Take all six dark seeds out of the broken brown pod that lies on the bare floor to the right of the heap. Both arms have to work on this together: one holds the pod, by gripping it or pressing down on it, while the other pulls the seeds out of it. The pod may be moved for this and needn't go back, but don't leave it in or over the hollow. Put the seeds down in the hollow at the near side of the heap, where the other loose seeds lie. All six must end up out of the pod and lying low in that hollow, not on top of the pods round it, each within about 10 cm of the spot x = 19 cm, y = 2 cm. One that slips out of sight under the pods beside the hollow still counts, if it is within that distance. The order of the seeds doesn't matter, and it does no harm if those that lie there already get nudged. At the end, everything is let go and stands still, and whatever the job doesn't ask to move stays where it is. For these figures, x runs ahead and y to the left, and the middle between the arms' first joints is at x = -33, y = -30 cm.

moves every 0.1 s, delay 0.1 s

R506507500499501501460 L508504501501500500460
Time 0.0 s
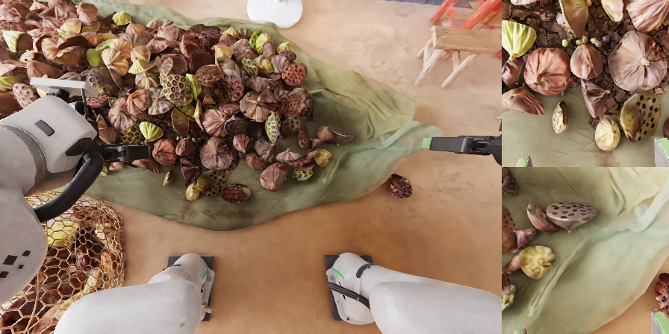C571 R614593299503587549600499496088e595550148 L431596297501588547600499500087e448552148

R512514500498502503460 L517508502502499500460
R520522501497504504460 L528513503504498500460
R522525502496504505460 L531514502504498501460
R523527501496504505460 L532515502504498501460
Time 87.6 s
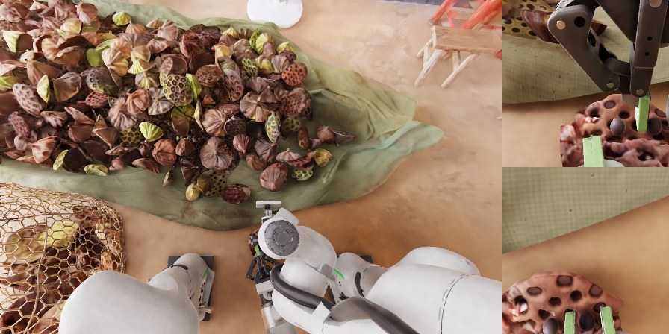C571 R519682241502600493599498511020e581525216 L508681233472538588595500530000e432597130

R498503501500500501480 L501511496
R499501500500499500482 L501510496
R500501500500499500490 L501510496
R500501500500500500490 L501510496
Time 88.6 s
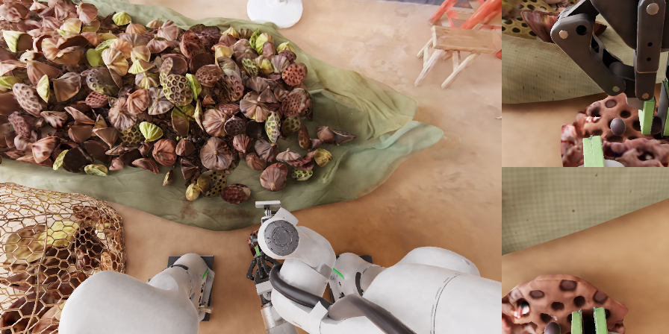C571 R519682241502600493599499512010e581525216 L508681233472538588595500530000e432597130

R500482502 L501513496
R500490502 L501514495
R501497501 L498511495
L498511495
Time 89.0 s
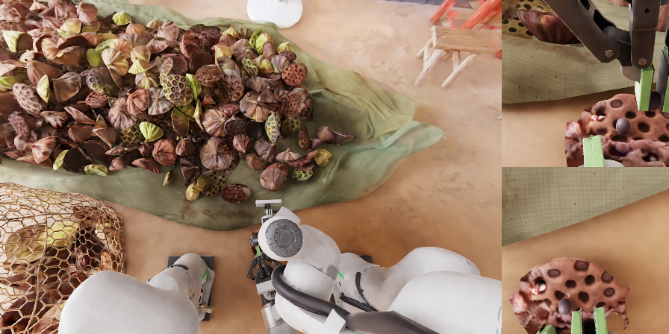C571 R519676241502600493599499512010e588524213 L508681234473539588596499529000e432597130

L498511495
L498511495
L498510495
L498510495
L498511495
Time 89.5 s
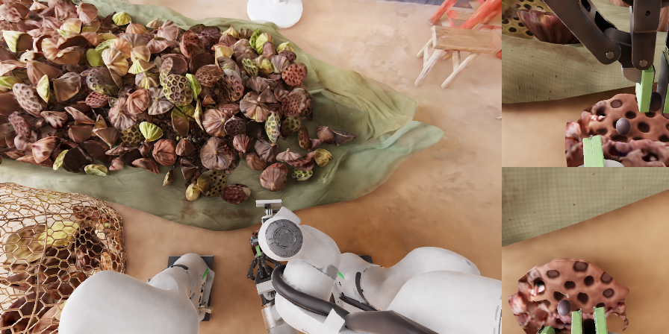C571 R519676242502600493599499512010e588524213 L508681234473539588596499529000e432597130

L498511495
L498511495
L498511495
L498511495
L498511495
R496493506501502501490 L498511495
R492486511503503502490 L498511495
R484476522506505503490 L498511495
R480472529507507503490 L498511496
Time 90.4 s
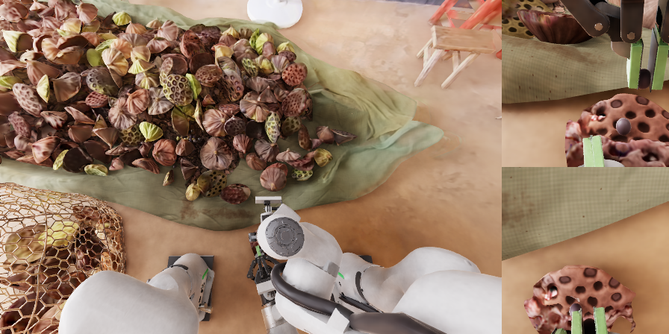C571 R516672246499600497600502508010e590524213 L508681234473539588596499529000e432597130

R478477531507507503490 L498511496
R481486528506505503490 L498511495
R481494525506505503490 L498511495
R479496527506505503490 L498511495
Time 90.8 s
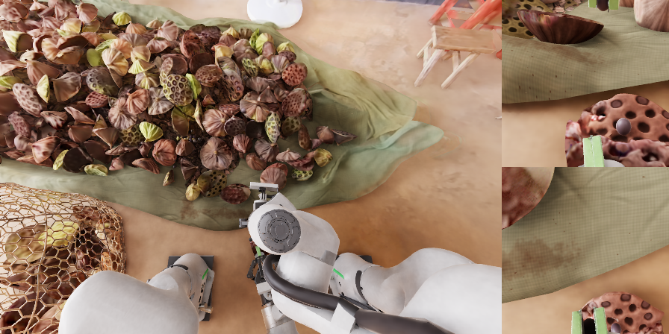C571 R507663258494600507600507499010e591524213 L508681234473539588596499529000e432597130

R478498528506505503490 L498511496
R477498528506505503490 L498511496
R478499528506505503490 L498511495
R478498528506505503490 L498511495
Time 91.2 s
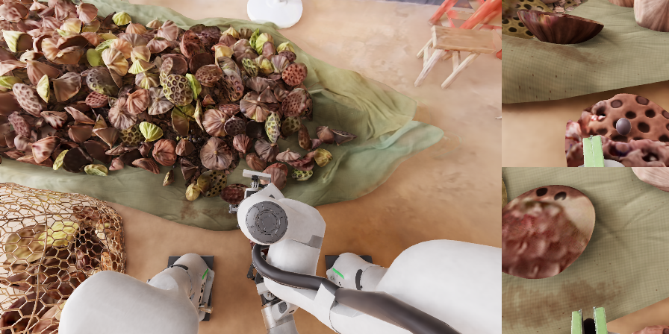C571 R498662269490598516599512492010e584525217 L508681234473539588596499529000e432597130

R478499527505505503490 L498511495
R478499528505505503490 L498511496
R478498529506505503490 L498511496
R478498529506505503490 L498511496
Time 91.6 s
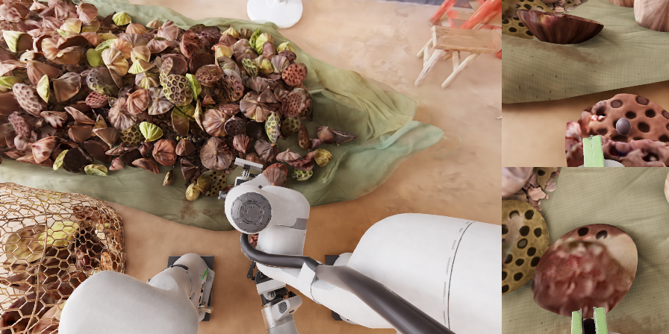C571 R489661281487596525597517486010e577527222 L508681234473539588596499529000e432597130

R478499528506505503490 L498511495
R478499528506505503490 L498511496
R478499528506505503490 L498511496
R478498528506505503490 L498511495
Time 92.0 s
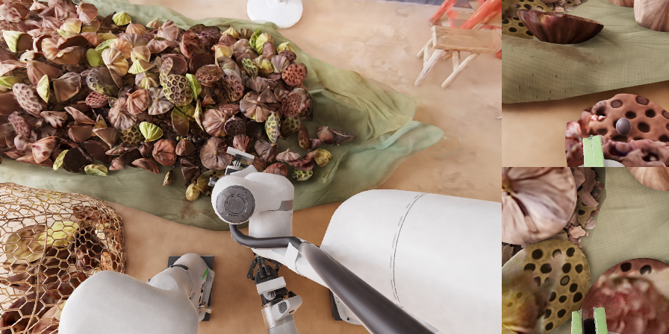C571 R481660293484593534595523480010e570530227 L508681234473539588596499529000e432597130

R477498529506505503490 L498510496
R477498529506505503490 L498511496
R478498529506505503490 L498511496
R478498529506506503490 L498511496
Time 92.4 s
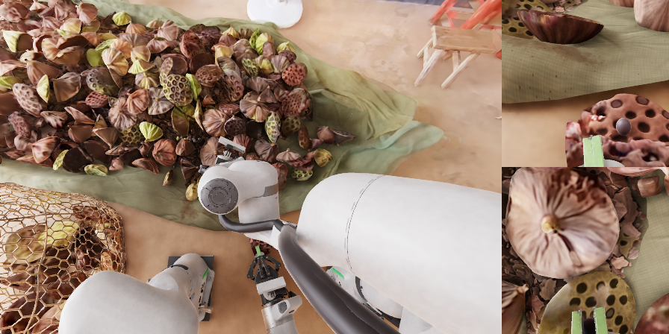C571 R472658305483589543592530476010e563534231 L508681234473539588596499529000e432597130

R478498528506506503490 L498511496
R477498528506505502490e482514511 L498511496
R478498528506505502490e483515511 L498511496
R478498530506505503490 L498511496
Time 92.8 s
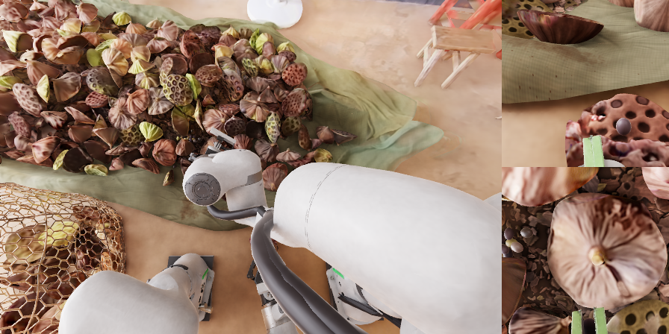C571 R463657316483584551589536471010e555540234 L508681234473539588596499529000e432597130

R477498529506505503490 L498510496
R477498528506505503490 L498511495
R477497528506505503490 L498510496
R478498529506505503490 L498510496
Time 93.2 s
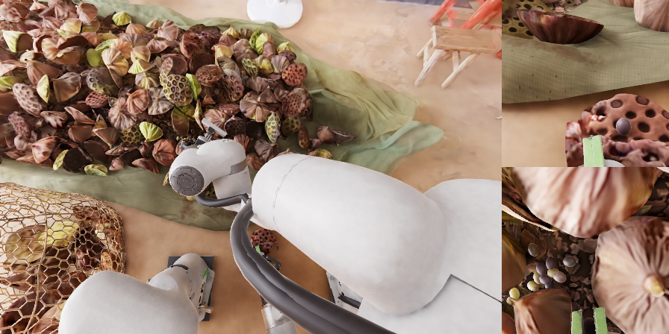C571 R454656328483579559584543468010e548547238 L508681234473539588596499529000e432597130

R479502530507505503490 L498511496
R480505530507505503490 L498511496
R484512527504503501490 L498511495
R489514523 L498510496
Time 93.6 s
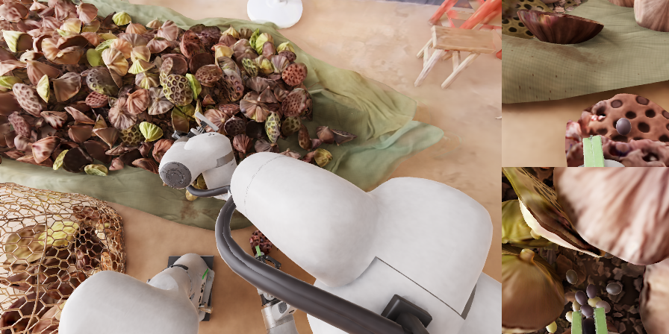C571 R446658340484573567580549466010e541556241 L508681234473539588596499529000e432597130

R493512517 L498510496
R495510512 L498511496
R496510509 L498511496
R496511508 L498510496
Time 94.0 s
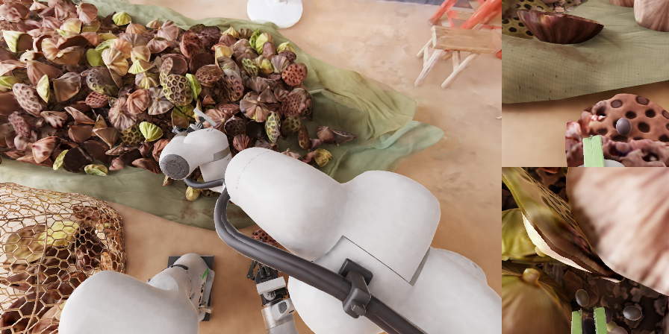C571 R444662347485572567580549465010e538563245 L508681234473539588596499529000e432597130

R496509507 L498510496
R497506506 L498511496
R498503503 L498511496
R498504503 L498510496
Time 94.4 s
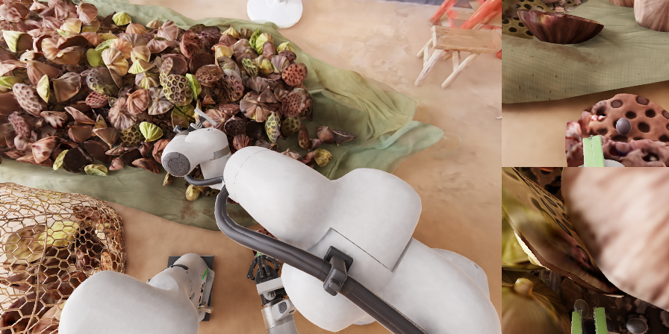C571 R443666349485572567580549465010e536566247 L508681234473539588596499529000e432597130

R498505503 L498510496
R497507505 L498510496
R497504504 L498511496
R498502502500500500514 L498511496
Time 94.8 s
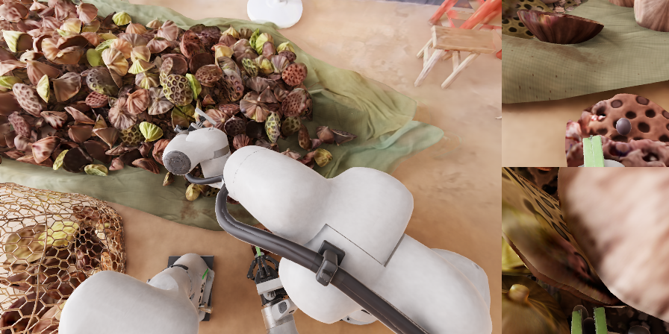C571 R443667351485573567580549465010e536568248 L508681234473539588596499529000e432597130

R499501500500500500510 L498510496
R499501500500500500510 L498510496
L498510496
L498510496
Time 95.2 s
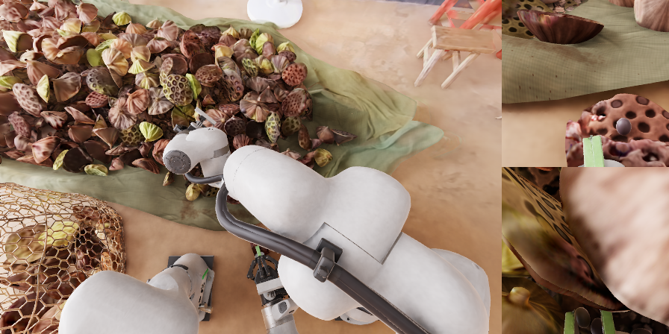C571 R442668351485572567580549465020e536569249 L508681234473539588596499529000e432597130

L498510496
L498510496
L498510496
L498510496
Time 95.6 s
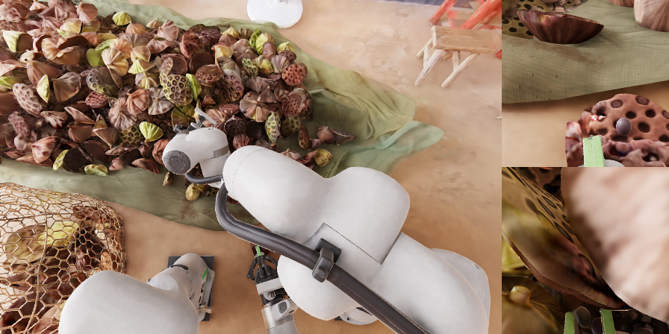C571 R442668351485572567580549465020e536568248 L508681234473539588596499529000e432597130

L498510495
L498510496
L498510496
L498510496
L498510496
L498510496
R502493493 L498510496
R503486486 L498511496
R509474472 L498510496
R514467464 L498510496
R519475462498500499500 L498510496
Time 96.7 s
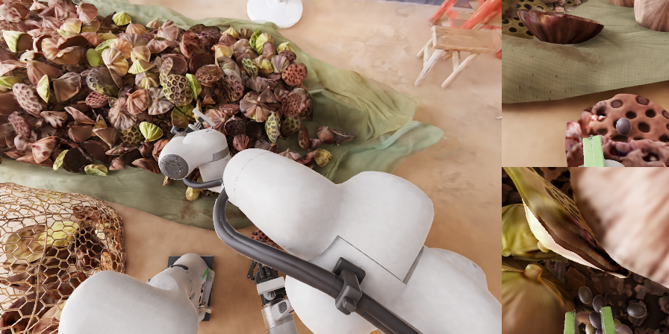C571 R443660344484572567580549466020e538562244 L508681234473539588596499529000e432597130

R521487466495499498500 L498510496
R514499483496498498500 L498510496
R513500483496498498500 L498510496
R516502476495497498500 L498510496
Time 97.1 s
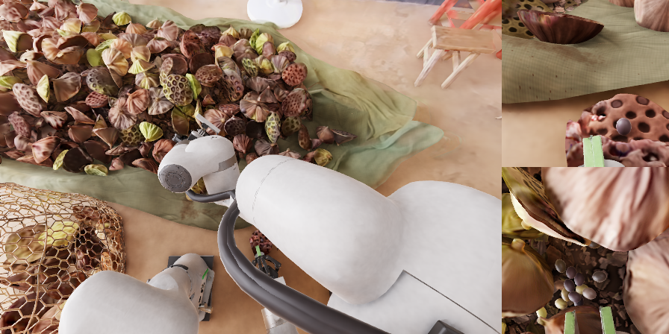C571 R449655333485576564582546465020e545550238 L508681234473539588596499529000e432597130

R523503466493497498500 L498510496
R525501468493497498500 L498510496
R523503471493497497500 L498510496
R521504469493497497500 L498511496
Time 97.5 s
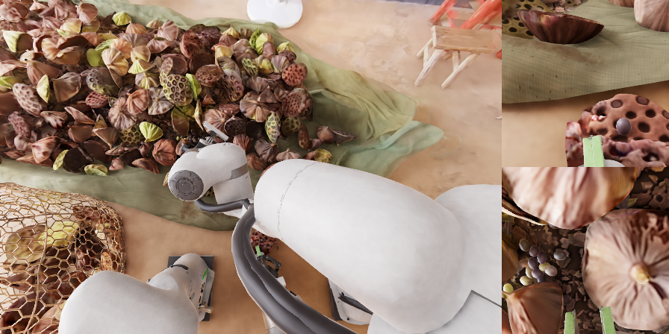C571 R457656322485581556584540465020e551543235 L508681234473539588596499529000e432597130

R521502469493497498500 L498510496
R523503469493497498500 L498510496
R523503469493496498500 L498510496
R522503469494496497500 L498510496
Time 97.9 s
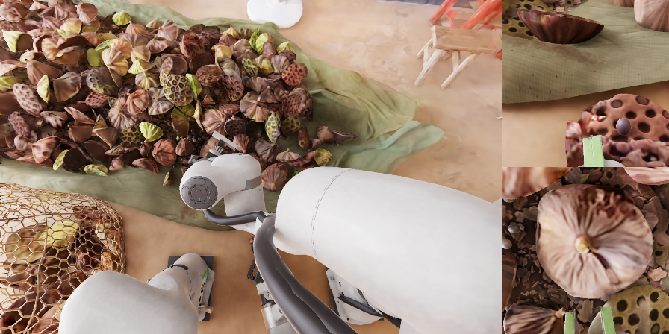C571 R466658309485587547587534465020e558537232 L508681234473539588596499529000e432597130

R522502469494497497500 L498510496
R523503469493497497500 L498510496
R523503469493497497500 L498510496
R523502470493497498500 L498510496
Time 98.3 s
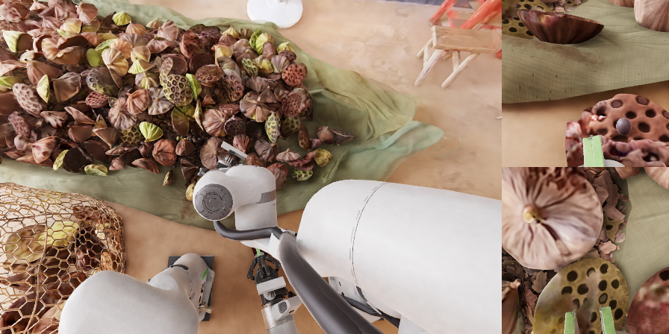C571 R474659297487591538590528466020e566533229 L508681234473539588596499529000e432597130

R522502469494497498500 L498510496
R523502469494497497500 L498510496
R522503469494497497500 L498510496
R522502469493496497500 L498510496
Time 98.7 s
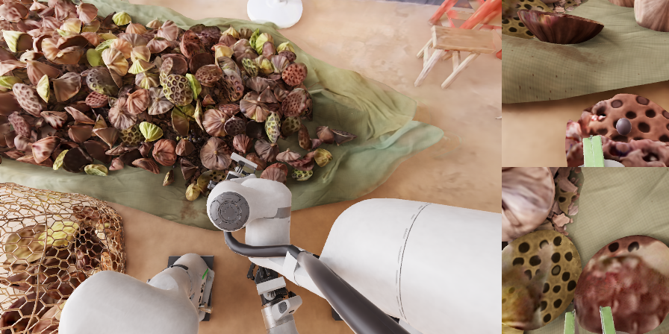C571 R483661285488595530592522467020e573529225 L508681234473539588596499529000e432597130

R523502470493496498500 L498510496
R524502469493497498500 L498510496
R523503469494497497500 L498510496
R522503469494497497500 L498510496
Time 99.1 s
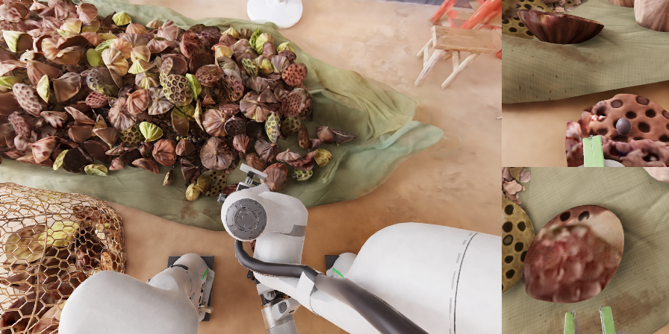C571 R492662273490598520594516470020e579526219 L508681234473539588596499529000e432597130

R521502469494497497500 L498510496
R523502469494496497500 L498510496
R523504469493496497500 L498510496
R522507470493497498500 L498510496
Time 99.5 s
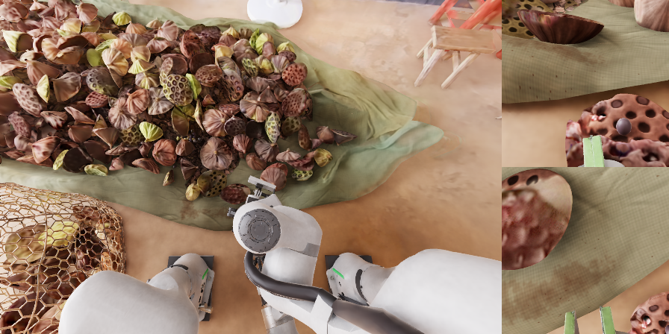C571 R500663260493599510596509473020e585525215 L508681234473539588596499529000e432597130

R521511472493497498500 L498510496
R519513474494497497500 L498510496
R512508483496498498500 L498510496
R509508488497498499500 L498510496
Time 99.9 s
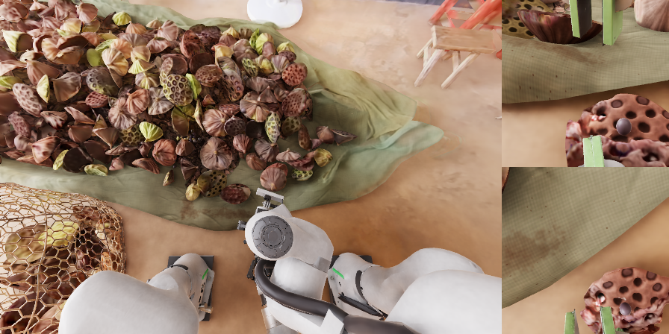C571 R508668250496600501597504476020e589524213 L508681234473539588596499529000e432597130

R510510488497498499500 L498510496
R511512486497498498500 L498510496
R506509489498498499500 L498510496
R504505495 L498510496
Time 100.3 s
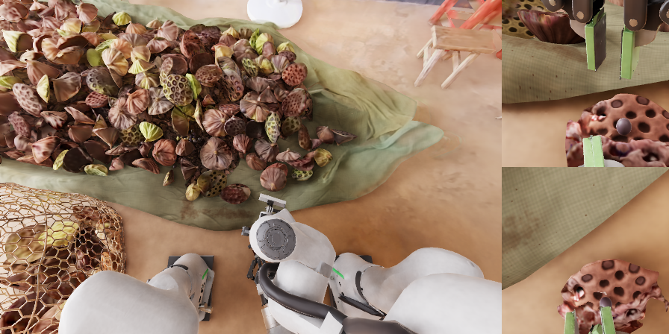C571 R511672245498600497598501478020e588524213 L508681234473539588596499529000e432597130

R504505496498499500500 L498510496
R504505495 L498510496
R504506493498499499500 L498510496
R504506494 L498510496
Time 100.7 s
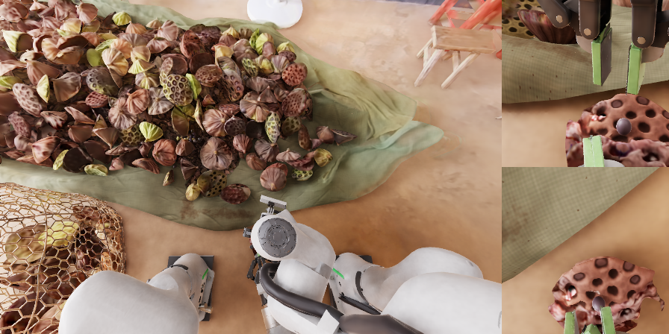C571 R512674243498600494598500479020e587524213 L508681234473539588596499529000e432597130

R504505495 L498510496
R504505495499499499500 L498510496
R503503496 L498510496
R501502498 L498510496
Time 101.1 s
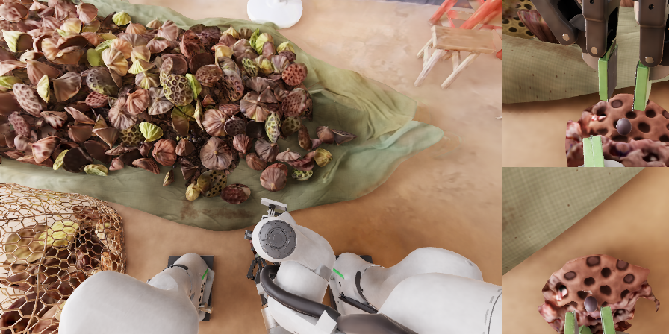C571 R514676241499600493598499480020e586524214 L508681234473539588596499529000e432597130

L498510496
L498510496
L498510496
L498510496
L498510496
L498510496
L498510496
L498510496
L498510496
L498510496
L498510496
R500506500 L498510496
R501512500 L498510496
R500516500 L498510496
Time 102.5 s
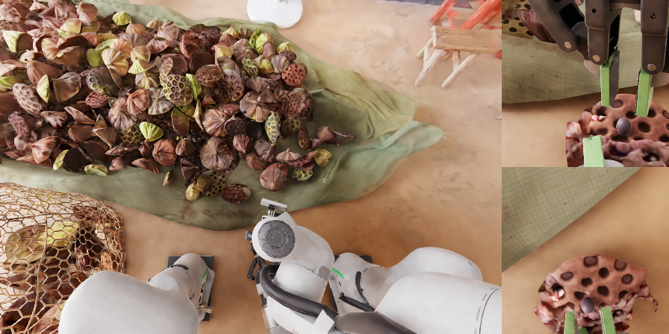C571 R514677241500600493598498480020e584525214 L508681234473539588596499529000e432597130

R499515500 L498510496
R498511500 L498510496
R498510500 L498510496
R498506500500500501480 L498510496
